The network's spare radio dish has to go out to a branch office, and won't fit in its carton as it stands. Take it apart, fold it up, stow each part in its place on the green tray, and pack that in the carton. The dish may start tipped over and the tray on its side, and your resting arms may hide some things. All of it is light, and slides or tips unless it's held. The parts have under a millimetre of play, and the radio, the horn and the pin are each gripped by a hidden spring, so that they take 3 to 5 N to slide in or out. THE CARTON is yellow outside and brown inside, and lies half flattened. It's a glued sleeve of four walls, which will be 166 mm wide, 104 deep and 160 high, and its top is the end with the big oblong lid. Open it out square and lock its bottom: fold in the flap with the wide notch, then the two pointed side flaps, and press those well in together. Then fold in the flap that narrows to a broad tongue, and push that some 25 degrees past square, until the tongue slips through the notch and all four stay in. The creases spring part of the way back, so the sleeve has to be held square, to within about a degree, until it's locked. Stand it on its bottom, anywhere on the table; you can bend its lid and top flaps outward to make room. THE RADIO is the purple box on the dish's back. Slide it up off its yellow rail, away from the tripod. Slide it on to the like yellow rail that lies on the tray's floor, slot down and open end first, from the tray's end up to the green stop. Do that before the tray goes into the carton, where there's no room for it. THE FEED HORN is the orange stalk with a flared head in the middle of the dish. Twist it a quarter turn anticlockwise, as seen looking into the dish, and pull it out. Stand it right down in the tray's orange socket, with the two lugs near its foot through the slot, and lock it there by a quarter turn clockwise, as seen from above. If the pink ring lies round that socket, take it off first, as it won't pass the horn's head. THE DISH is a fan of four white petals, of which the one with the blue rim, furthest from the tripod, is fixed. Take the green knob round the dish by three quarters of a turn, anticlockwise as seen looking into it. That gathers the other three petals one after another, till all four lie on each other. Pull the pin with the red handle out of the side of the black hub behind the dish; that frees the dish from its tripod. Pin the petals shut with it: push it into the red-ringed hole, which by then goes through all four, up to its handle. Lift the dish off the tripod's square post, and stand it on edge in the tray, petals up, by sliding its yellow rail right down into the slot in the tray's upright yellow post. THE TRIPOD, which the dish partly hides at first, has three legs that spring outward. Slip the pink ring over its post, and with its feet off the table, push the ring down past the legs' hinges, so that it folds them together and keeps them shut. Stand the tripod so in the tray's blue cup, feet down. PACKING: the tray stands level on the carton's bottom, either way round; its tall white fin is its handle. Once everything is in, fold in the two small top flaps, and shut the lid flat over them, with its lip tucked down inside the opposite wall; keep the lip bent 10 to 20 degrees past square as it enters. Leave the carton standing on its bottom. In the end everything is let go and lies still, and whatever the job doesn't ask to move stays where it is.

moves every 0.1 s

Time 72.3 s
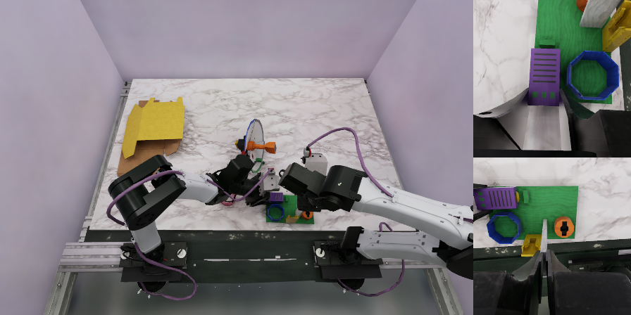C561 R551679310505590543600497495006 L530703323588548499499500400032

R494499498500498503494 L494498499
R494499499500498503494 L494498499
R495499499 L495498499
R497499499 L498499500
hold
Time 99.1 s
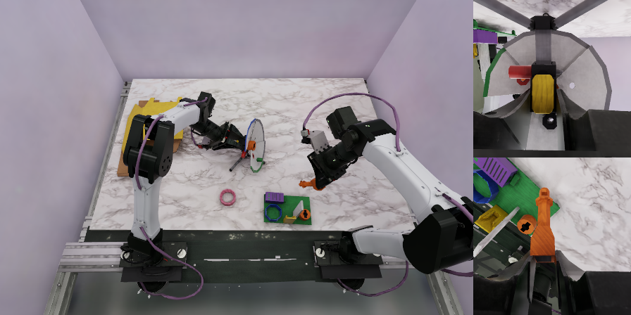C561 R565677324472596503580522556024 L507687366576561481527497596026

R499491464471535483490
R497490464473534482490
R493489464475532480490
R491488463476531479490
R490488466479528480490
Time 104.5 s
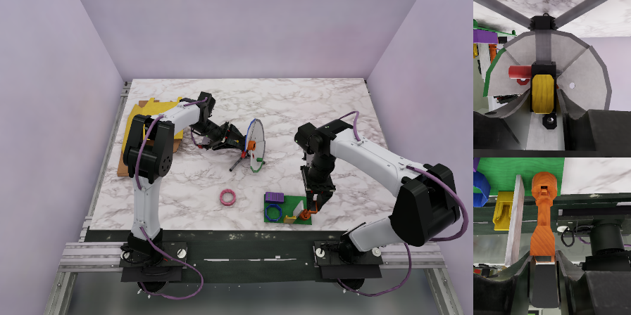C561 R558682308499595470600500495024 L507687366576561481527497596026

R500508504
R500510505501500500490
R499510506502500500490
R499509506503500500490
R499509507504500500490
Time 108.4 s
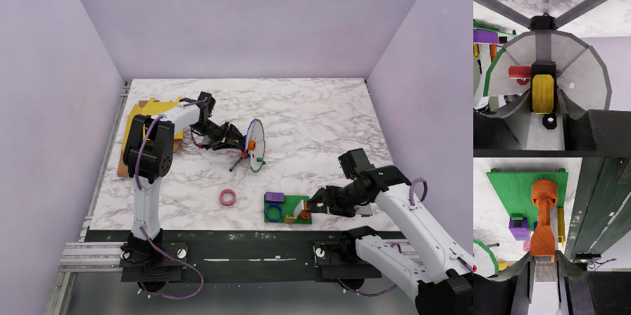C561 R558685308470595501495500400024 L507687366576561481527497596026

R501505498498502498490
R501504498
R501504498
R501502499499501499490
R501500500500500500490
R502500498499500500515
R502501496498501499515
R502491494497500499514
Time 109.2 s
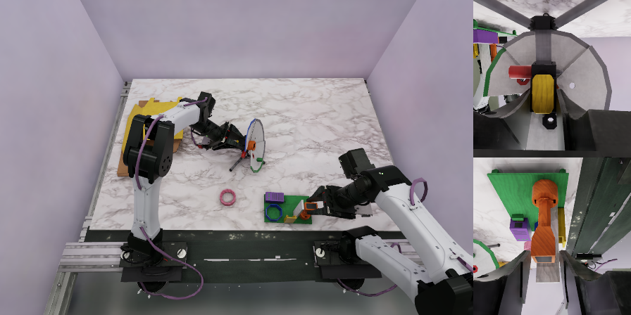C561 R559685308470596501495499400037 L507687366576561481527497596026

R502480492497499499500
R500469491499493501500
R498461494503488502500
R497451496509475505492
R495444496514465506492
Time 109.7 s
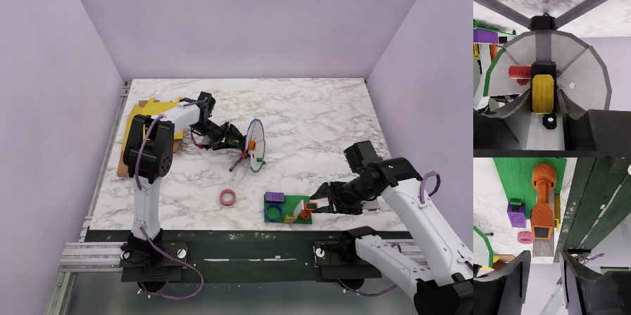C561 R559674308471596501507504400034 L507687366576561481527497596026

R493440502520457508494
R489442505524453508500
R487451507526451508500
R485456510527451508500
R484464514529451507500
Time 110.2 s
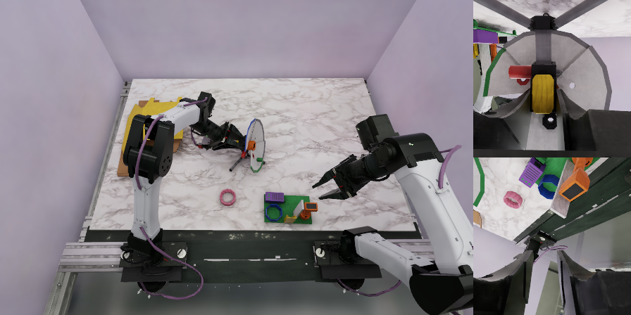C561 R557657313463592509553529421031 L507687366576561481527497596026

R483467518531451507500
R480473522533451506500
R478477527535452506500
R476482532537452506500
R474485536539453506500
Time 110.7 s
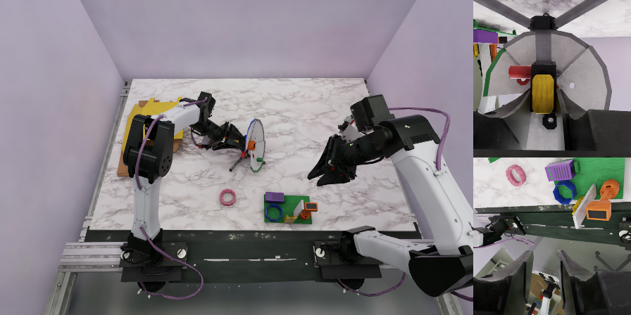C561 R553652320454587514583549471031 L507687366576561481527497596026

R472489541541453506500
R470492544543454506500
R467496548544454506500
R465499550546455506500
R462506552546455505500
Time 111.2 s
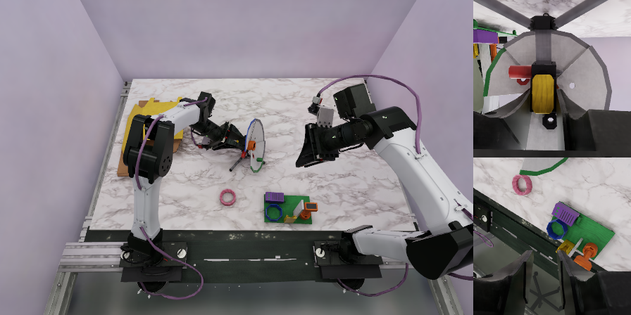C561 R545655334443579522580548535031 L507687366576561481527497596026

R461512553547456505500
R460521551545458504500
R459526550543460504500
R461536543537463504500
R462543537533466504500
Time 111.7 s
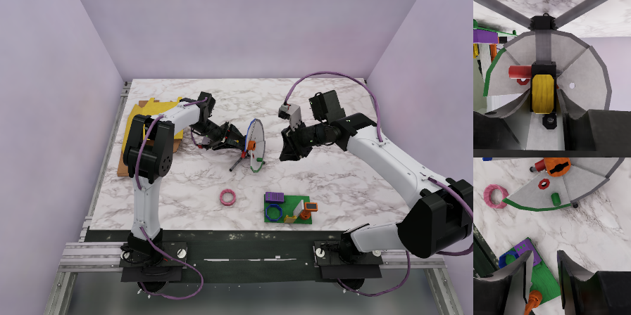C561 R536672348435572522554524580031 L507687366576561481527497596026

R467543529530470505500
R470538523529473506500
R477519515525479507500
R481505509522484508500
R483492507517489508500
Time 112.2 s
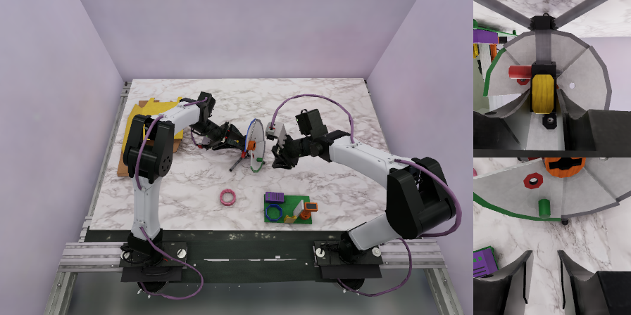C561 R533691351432570520535507594031 L507687366576561481527497596026

R484486506512491508500
R484481506510493508500
R484480505508494508500
R485481504507495508500
R486482503506495507500
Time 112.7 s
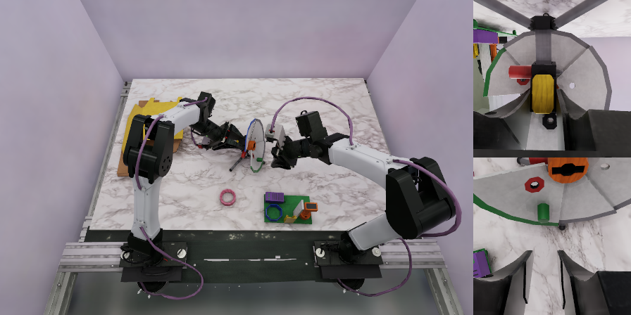C561 R531690352429567521531502595031 L507687366576561481527497596026

R488483502505496506500
R491487501504497505500
R495490502503499503500
R498495502
hold
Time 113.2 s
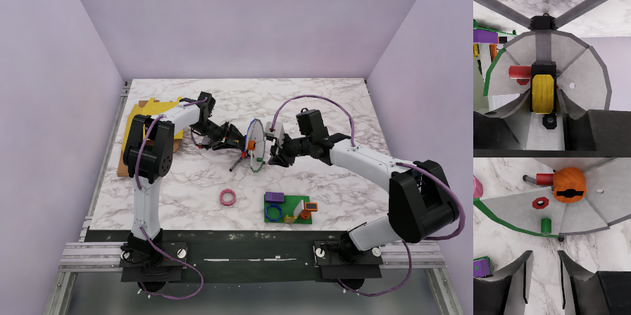C561 R529686352425562522527499596031 L507687366576561481527497596026

hold
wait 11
R496505502498501499500
R490508503497502499500
R486512504
R485513507
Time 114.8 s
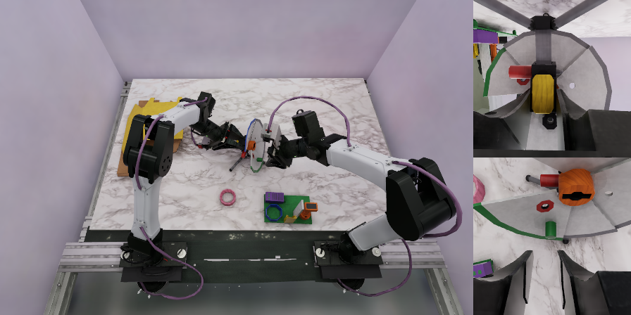C561 R526689351426564520528502596031 L507687366576562481527497596026

R487510510
R488506512
R490504512
R490503512
R490504511
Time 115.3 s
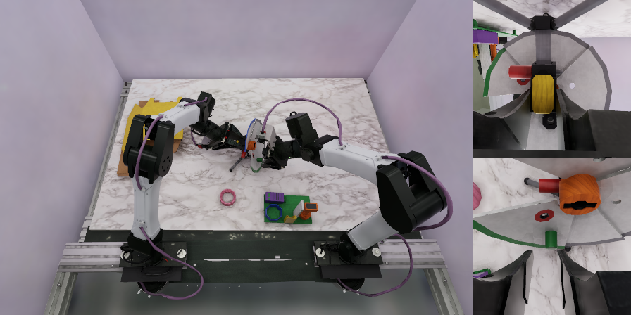C561 R523692352427565520529503596031 L507687366576562481527497596026

R489505510
R490504509
R493502509
R495500508
R496499508
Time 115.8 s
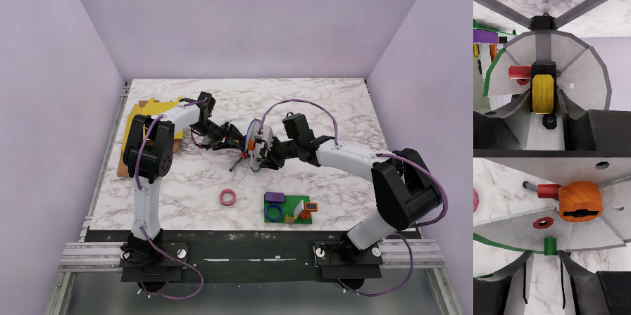C561 R522693353427565521529502596031 L507687366576562481527497596026

R496499508
R496500507
R497500506
R499500503
R499500502
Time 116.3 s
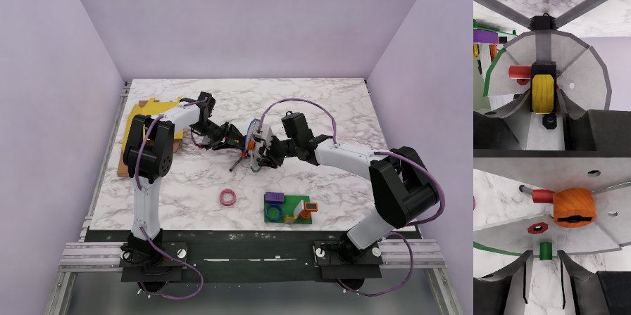C561 R521693354426564522529501596031 L507687366576562481527497596026

hold
hold
R501501500500500500470
R501501499500500499470
R501501499500500499480
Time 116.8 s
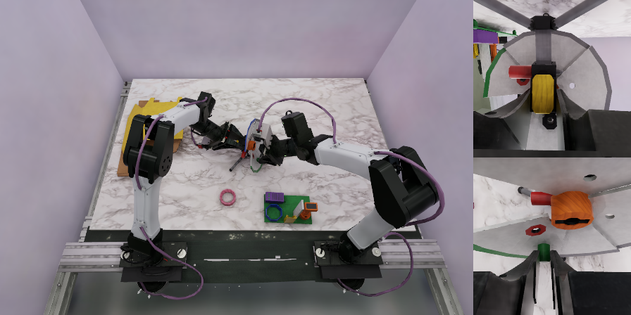C561 R521693355426564522529501596014 L507687366576562481527497596026

R501501499500500499486
R501501499500499499486
R501501499500499499486
hold
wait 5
R506504507
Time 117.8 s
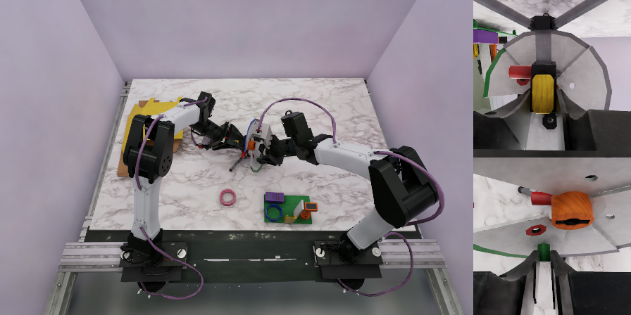C561 R521693355426564522529500596014 L507687366576562481527498596026

R510507515499498500490
R514507525498499500490
R515504530497499500490
R513495529497500500490
R511489527496500499490
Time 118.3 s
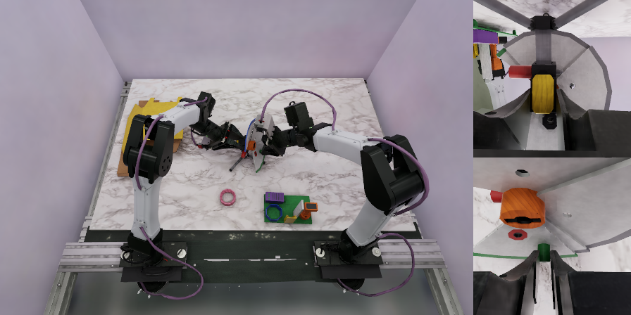C561 R524694365427565521528501596014 L507687366576562481527498596026

R507481523496501499490
R505474521496501500490
R499468515497501501490
R494463509
R490460501498501502490
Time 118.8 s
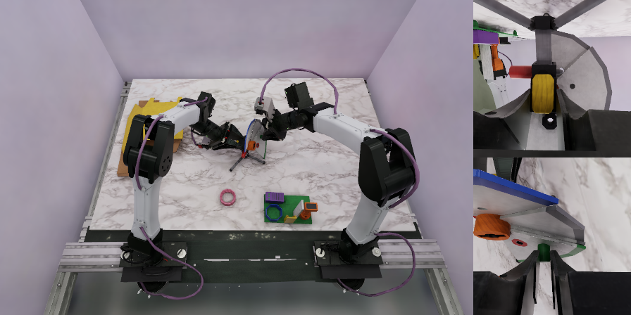C561 R524684375428566522529500596014 L507687366576562480527497596026

R487459495499501503490
R485462487499501503490
R482461480500501503490
R479461470500500504490
R477462462499500505490
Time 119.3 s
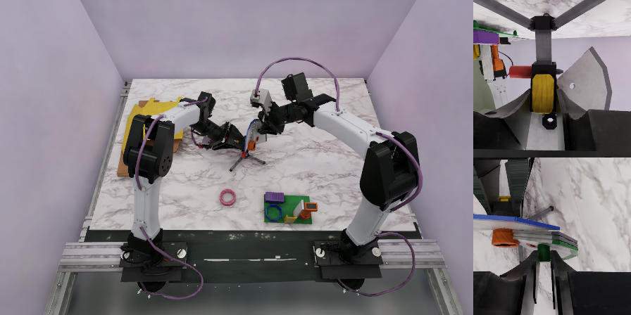C561 R520674374430567525529496595014 L507687366576562480528496596026

R480470464497499506490
R484482463495499506490
R489493466494500505490
R491497469495500504490
R492499470495501504490
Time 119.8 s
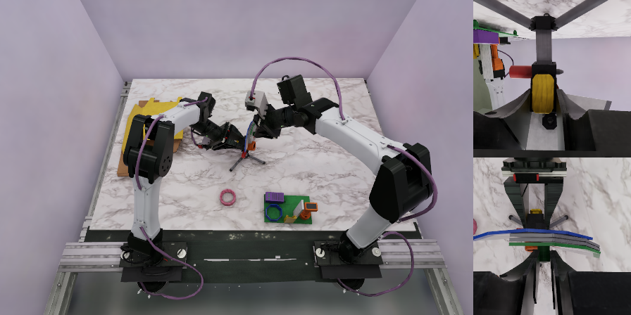C561 R515668365428565524528495596014 L507687366576562480527497596026

R494501474495501503490
R495503478495501503490
R497505481495501503490
R497506481496501502490
R497507481496501502490
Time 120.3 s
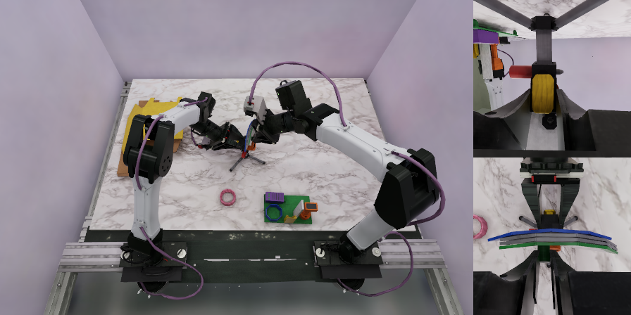C561 R514668361427564523528497596014 L507687366576562480527498596026

R497507481496501502490
R498506485496501502490
R499506488496501502490
R499505491496501502490
R499504491497501502490
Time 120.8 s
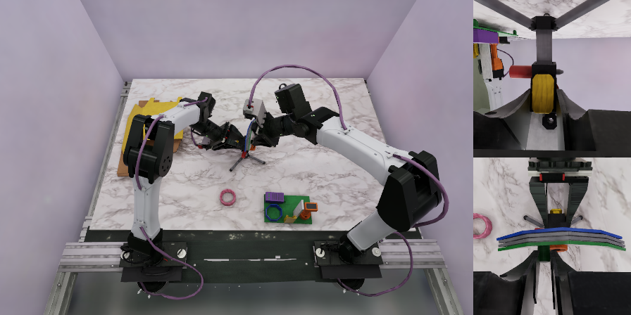C561 R514668359427564523528497596014 L507687366576562480527498596026

R499504491497501502490
R499505491496501502490
R499504493497501501490
R500503494497501501490
R500503495497500500490
